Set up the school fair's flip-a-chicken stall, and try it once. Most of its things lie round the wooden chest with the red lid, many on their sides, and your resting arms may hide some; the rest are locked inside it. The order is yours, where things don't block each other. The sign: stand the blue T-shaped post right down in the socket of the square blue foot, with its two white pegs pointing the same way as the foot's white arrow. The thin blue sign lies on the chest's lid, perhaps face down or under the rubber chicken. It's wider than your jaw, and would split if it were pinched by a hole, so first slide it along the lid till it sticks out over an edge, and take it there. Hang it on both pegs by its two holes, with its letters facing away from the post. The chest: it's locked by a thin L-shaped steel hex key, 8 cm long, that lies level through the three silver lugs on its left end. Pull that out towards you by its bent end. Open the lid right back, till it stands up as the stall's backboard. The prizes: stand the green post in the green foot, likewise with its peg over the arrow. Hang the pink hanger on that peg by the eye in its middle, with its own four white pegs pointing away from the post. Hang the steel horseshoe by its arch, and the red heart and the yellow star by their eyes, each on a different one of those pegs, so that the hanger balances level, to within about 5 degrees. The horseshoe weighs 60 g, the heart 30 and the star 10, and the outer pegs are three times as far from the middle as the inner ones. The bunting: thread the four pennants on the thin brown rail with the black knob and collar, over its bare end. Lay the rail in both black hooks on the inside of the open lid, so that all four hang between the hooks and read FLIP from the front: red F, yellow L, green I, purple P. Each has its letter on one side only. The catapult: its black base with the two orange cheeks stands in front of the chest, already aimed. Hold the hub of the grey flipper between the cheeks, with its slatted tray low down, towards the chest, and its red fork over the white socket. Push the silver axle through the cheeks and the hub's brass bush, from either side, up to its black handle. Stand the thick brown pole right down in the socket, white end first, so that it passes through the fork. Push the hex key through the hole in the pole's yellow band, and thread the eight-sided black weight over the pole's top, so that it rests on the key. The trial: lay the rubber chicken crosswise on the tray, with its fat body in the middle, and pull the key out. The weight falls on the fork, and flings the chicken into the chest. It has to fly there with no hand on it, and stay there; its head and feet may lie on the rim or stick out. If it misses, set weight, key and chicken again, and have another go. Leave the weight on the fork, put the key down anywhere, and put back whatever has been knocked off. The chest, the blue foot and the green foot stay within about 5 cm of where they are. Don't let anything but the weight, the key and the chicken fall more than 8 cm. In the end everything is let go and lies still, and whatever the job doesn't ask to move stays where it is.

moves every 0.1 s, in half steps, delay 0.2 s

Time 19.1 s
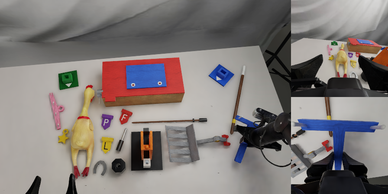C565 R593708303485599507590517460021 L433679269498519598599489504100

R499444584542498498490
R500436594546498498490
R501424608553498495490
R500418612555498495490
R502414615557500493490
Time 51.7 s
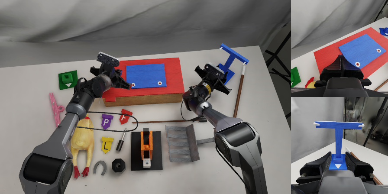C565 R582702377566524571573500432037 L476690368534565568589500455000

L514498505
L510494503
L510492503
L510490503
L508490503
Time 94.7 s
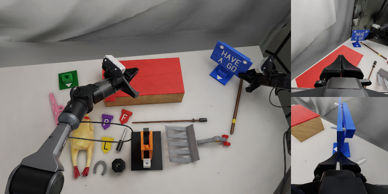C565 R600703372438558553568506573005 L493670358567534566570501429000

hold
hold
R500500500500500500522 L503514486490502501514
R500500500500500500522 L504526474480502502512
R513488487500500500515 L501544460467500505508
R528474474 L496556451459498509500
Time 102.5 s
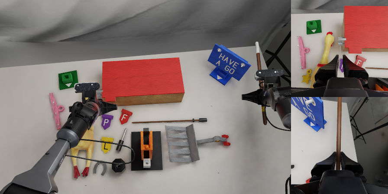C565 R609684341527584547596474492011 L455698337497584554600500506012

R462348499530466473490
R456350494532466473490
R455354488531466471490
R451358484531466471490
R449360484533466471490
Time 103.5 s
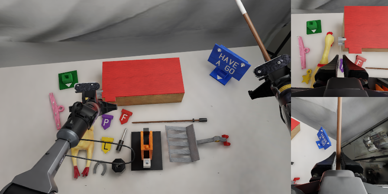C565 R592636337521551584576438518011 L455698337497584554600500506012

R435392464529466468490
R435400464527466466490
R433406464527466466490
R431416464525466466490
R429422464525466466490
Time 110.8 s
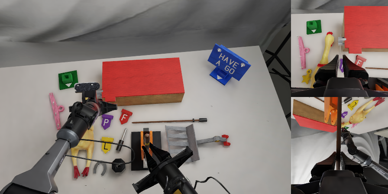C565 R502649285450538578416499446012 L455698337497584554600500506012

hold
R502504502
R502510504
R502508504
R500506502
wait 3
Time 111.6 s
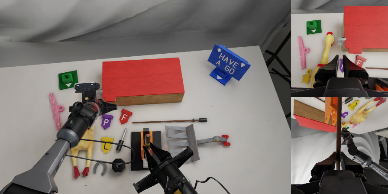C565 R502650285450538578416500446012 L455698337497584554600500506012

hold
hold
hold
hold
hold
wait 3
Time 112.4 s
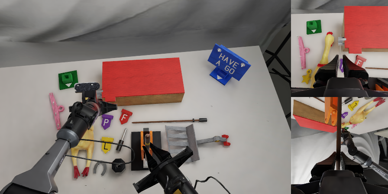C565 R502650285450538577416499446012 L455698337497584554600500506012

hold
R500510498
R498522496
R498530496
R496534496
R496534496
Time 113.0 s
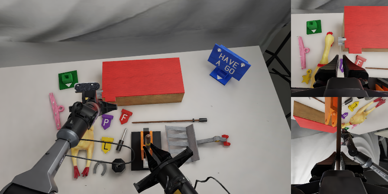C565 R502653285450538578416499447012 L455698337497584554600500506012

R496534496500500500490
R496522496
R496520496
R496518496
R496520496
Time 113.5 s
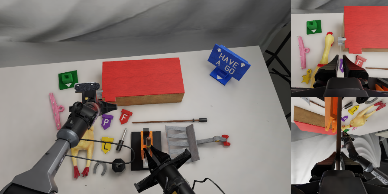C565 R502659285451538578415499447012 L455698337497584554600500505012

R496516496
R498514496500500498490
R498516496
R498518496
R498516498
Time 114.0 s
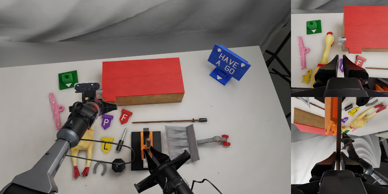C565 R502662285451538578415499447012 L455698337497584554600500505012

R498510498
R498506496
R498504496
R498502496
R498502498
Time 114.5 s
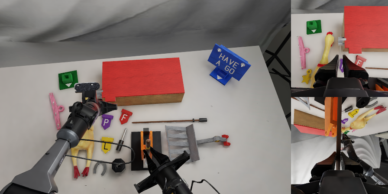C565 R502663285451538578415499447012 L455698337497584554600500505012

R498502498
R498504496
R498502496
R498502498
R498502498
R498502498
R498504496
R498504496
R498502498500502500517 L499518508
R500502498500502500517 L499536516
R507496485500502500512 L498548522
R516488475 L498546522
R518488479 L497530516
R524486482 L499518512
R526486482 L499512510
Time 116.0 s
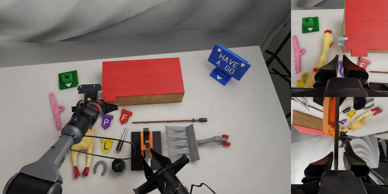C565 R502663282450539577416499446027 L455706340497585553600500505012

R526486482 L499510508
R523486484 L497510508
R521488488 L499508506
R521490490 L500504504
R521490490
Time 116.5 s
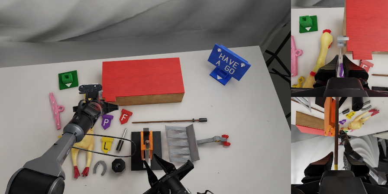C565 R504661278450538578416499446027 L455708341497584553600500505012

R521490490
R519492492
R516494495
R514496499
R512496501
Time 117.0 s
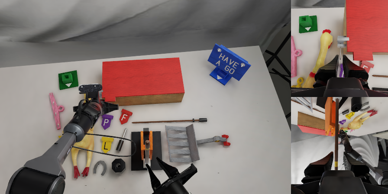C565 R506660275450538578416499446027 L455709342497584554600500506012

R512496503
R512496503
R512496503
R512496501
R512496501
R510498501
R508498501
R506498501
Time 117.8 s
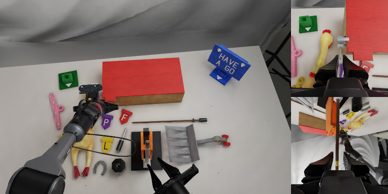C565 R507660276450538578415499447027 L455709342497584554600500506012

R506498501
R506498501
R506498501
R506498501
R506498501
R504498500
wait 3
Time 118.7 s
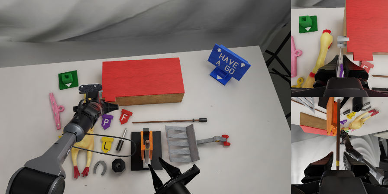C565 R507659276451538579415499448027 L455709342497584554600500506012

R524500506490504503500 L498500500500498500488
R545500510479506506500 L498500500500498500488
R558508503467506511500 L501500484
R559518495461506515500 L507500468
R548524484456502518500 L506500454
R536524477456500520500 L504502448
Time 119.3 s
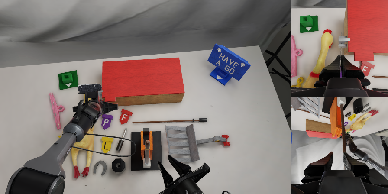C565 R517659277453546575413487453027 L454709341497584554600499507002

R521522468456496522500 L505500446
R511520463456496526500 L505500446
R501516460457496528500 L504494448
R496510457459496531500 L504486452
R488504459461496533500 L509458461500506504499
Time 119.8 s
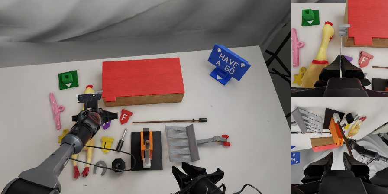C565 R524664271447560560415462463027 L455709331496584554600500507002

R484498458463496535500 L517436467501510506499
R484496471474496526500 L514446475499510506499
R482492476480496524500 L525448470499514506499
R482488478480498524500 L533444463499520508499
R480486478478498526500 L540432455501526510499
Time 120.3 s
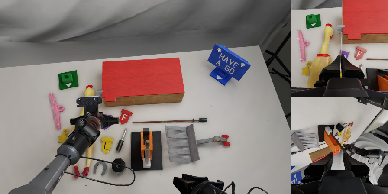C565 R524666265436562546424441474027 L457699326497583556600502502002

R483486483484498521500 L531448467499520508499
R481484484484500523500 L529452462499520508499
R481482486484502525500 L532448453499522508499
R479478484479502528500 L537440443499526508499
R481480488484502525500 L528454456499520506499
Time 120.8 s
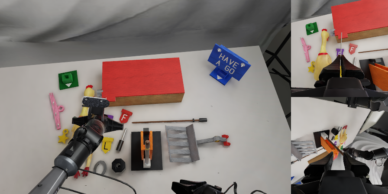C565 R522665261429559539431430481027 L464688319501582557599509486002

R481478490484502525500 L526456452497522506499
R481476490484504527500 L527452444497526508499
R479472490479504530500 L532444434499532508499
R483476492484504525500 L524460450499522506499
R482474496484504527500 L523462448499524506499
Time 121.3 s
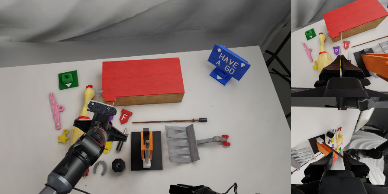C565 R519663259423554534441420492027 L470677310506582557594514469002

R482470498483506529500 L523458438497526506499
R480468500481508531500 L524452430499532506499
R480466504479510532500 L525452424497534506499
R481464510477512534500 L523454420499536506499
R485466513479514534500 L519458423497534506499
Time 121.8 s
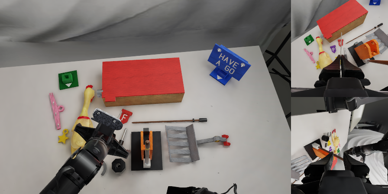C565 R517660258417547530452412504027 L474668299514581556586518453002

R486466517479514534500 L515460421499534506499
R486466521479516534500 L513462417499536506499
R488468521481516531500 L511466425497534506499
R488468523479516532500 L507468422497536506499
R488470525477518534500 L505468416500538504499
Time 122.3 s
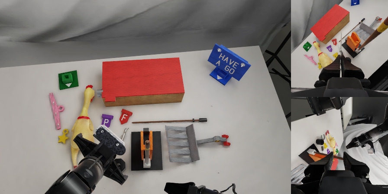C565 R515657259412536532470407520027 L477659285523581553572522434002

R490474523479516530500 L504474430500532504499
R490474525475516532500 L510482449498526502499
R488476527471516536500 L517488463498522504499
R487480531466518539500 L526492480498516502499
R487484533466518539500 L531496493498510500499
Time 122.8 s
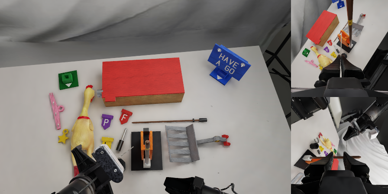C565 R514653262410524536490407536027 L479653274531582549557525422002

R491492539469520537500 L524502498498506500499
R492498545469522535500 L516504497
R499512554469528531500 L510502497
R507522561469534529500 L508500495
R513530559476534522500 L506502495
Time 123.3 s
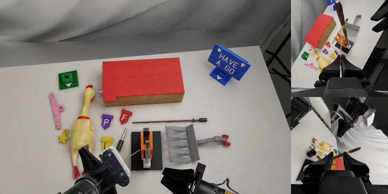C565 R512654268411514544514418556027 L482653274532582548554525420002

R514530551483530515500 L506502495
R513526539489524509500 L506502495
R509522531494520505500 L506502495
R508518527496518504500 L506502495
R508514523498514504500 L506502497
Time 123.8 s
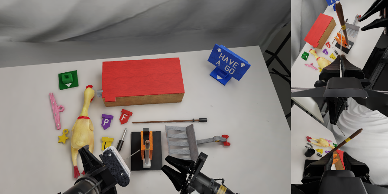C565 R515661276419515557532429563027 L482653274533582548554525420002

R506512521498512502500 L504502498
R506510519498510502500
R506510519498512502500
R507510517500512502500
R507508515502510502500
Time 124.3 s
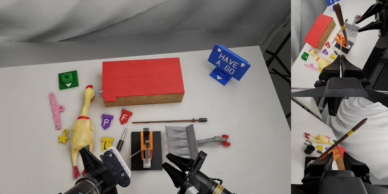C565 R516665279423518561534431563027 L482653273533582547554525420002

R505502512502508502500
R501498510
R501496510
R501496510
R501494510
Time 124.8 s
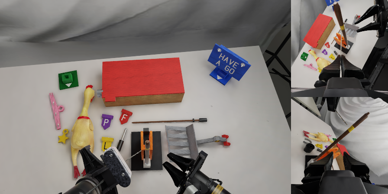C565 R516667279425519563536431563027 L483653273533582547554524419002

R501494510
R501494510
R499494510
R499494510
R501494510
R501494510
R501494510
R501494510
R501494510 L504498500
R501494510 L508498503
R499494508 L510496503498502500499
R499496506 L512494503
R500498502 L508496503
R498498502
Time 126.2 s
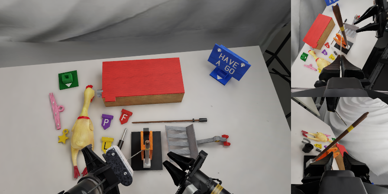C565 R516667280426518564537430562027 L484653274534582546553524419002

hold
hold
hold
hold
hold
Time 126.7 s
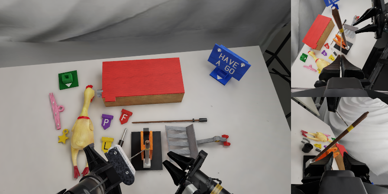C565 R516667280426518565537430562027 L485653274534582546553524418002

hold
hold
L498500500
L498500502
hold
hold
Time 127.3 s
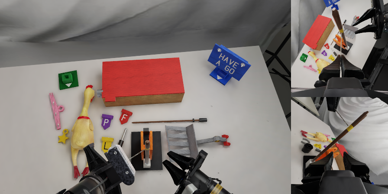C565 R516667281426518565537431562027 L485652274534582546552524418002

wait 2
L498500502
L500500502500498502499
hold
L500500502
hold
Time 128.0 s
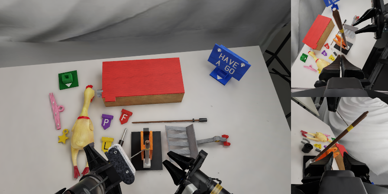C565 R516667281426518565537431562027 L485652274534582545552524418002

hold
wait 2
L500500504
L502500504
L502500504
L501498506
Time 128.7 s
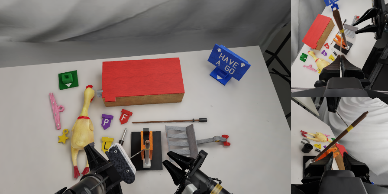C565 R516666281426517565537431562027 L485653274533583545553523418002

L503498506
L503498506
L502498504
L502498504
hold
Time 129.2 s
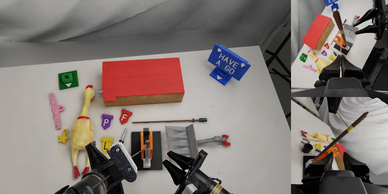C565 R516666281426517565537431562027 L486653275533583545553523418002

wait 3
L502498502
L504498502
L506498503
L506498501
L506496501
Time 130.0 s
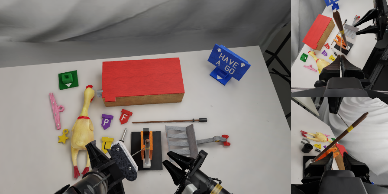C565 R516666281426517565537431562027 L486652276533583546553524419002

L506498501
hold
hold
hold
hold
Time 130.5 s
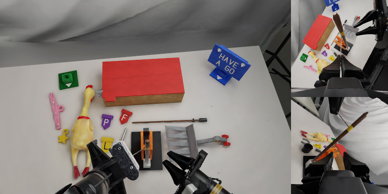C565 R516666281426517565537431562027 L487652276533583546553524419002

L506498501
L510498505
L511498507
L513498507
L513498507
L515498507
L515498509
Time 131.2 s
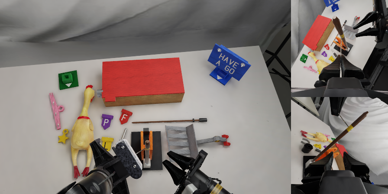C565 R516666281426517565537431562027 L489652277533583545553524419002

L517498510
L517498512
L517496510
L511496507
L511498507
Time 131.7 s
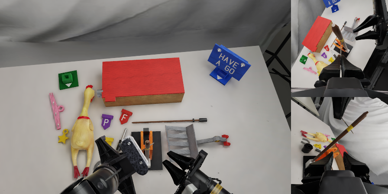C565 R516666281426517565537431562027 L492652279532583545553524419002

L513498509
L511498507
L511498507
L513498507
L511496507
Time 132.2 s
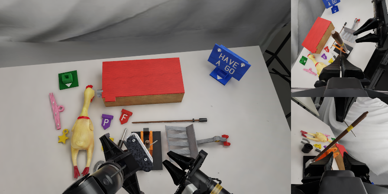C565 R516666281426517565537431562027 L494652280532583545553524419002

L508498505
L502498502
hold
hold
R511482517502506504500 L502498500502502498515
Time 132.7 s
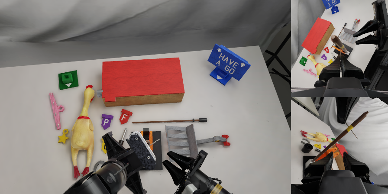C565 R516666281426517565537431562027 L495652281532583545553524419002

R521464536503514510500 L502498500502502498515
R534450551505520516500 L492496495500500498510
R542442554504522518500 L485496491
R544438554506522521500 L477496488
R548436550506522521500 L475494484
R552436547506522521500 L475496482498502500500
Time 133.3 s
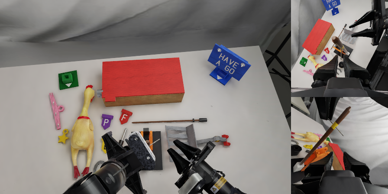C565 R522658290434509574551433554027 L495651280534582547553524419015

R554434545508522519500 L475494482498502498500
R539454532505514514500 L481498486
R542456528505514512500 L489492487501502494500
R548452528507516515500 L495484488501502490500
R557442533509520515500 L499476488503502484500
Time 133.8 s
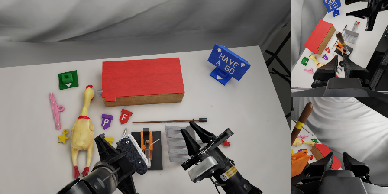C565 R530647299445498583565437542027 L492648279536580548554524419015

R544456522507514513500 L501480490503502486500
R560444523511518515500 L512462495506504476500
R578428529513524517500 L524444500511506467500
R598412531518530520500 L530424503514506459485
R606406525520532520500 L534412503518506453485
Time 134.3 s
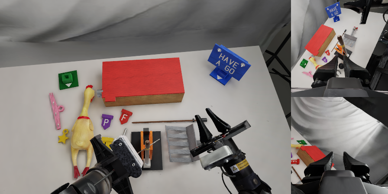C565 R542637307458487590576441527027 L493642278546573550556521419015

R603414515519530518500 L530408507518504451500
R598418506519528516500 L527406508520502452500
R576438499515520511500 L523408514518500451500
R555454495511514509500 L521410518518498453500
R529476492506506505500 L516416527518496453500
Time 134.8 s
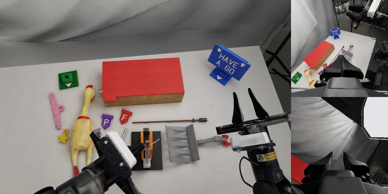C565 R563619312482470594586449501027 L499626281566549557560512421000

R515490493 L513420533518492453500
R506496495 L506434547516488453500
R503498494 L501450558512484455500
R502500496 L495476576507478460500
R502500496 L491498586503476464500
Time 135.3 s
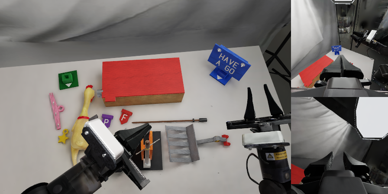C565 R566616311485467593587451497027 L502610289573518566567501426000

R503500494 L490508569500480474500
R503500494 L486522567498480480500
R502500496 L484532571496478482500
R502500496 L479542578495474484500
R502500496 L479554577493474485500
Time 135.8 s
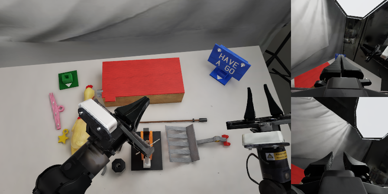C565 R566616311485467593587451497027 L501611304564504576576488436000

R502500496 L480558573493476487500
R503500494 L478562570493478489500
R502498496 L484544549495484492500
R502500496 L482548543495486494500
R502500498 L480556544494484495500
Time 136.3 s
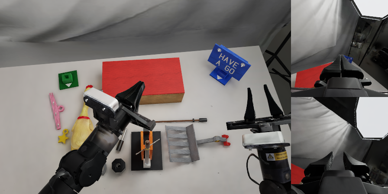C565 R566616311484467593587451497027 L498622318552503585584479450000

L477570552492480495500
L483554539494484497500
L479556536494484499500
L473562538494482499500
L470576542492480501500
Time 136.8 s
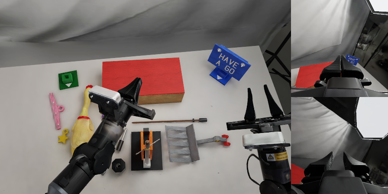C565 R566616311484467593587451497027 L496632326544505590588476459000

L475560530492484501500
L474560528492484501500
L469566529492482501500
L465578533492480503500
L472562524492484503500
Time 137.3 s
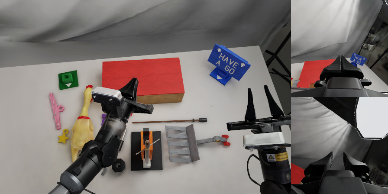C565 R566616311484467593587451497027 L493645333534510593592474469000

L470564520492484505500
L466568519492482505500
L462582523489480507500
L469564515492484505500
L467564513491484507500
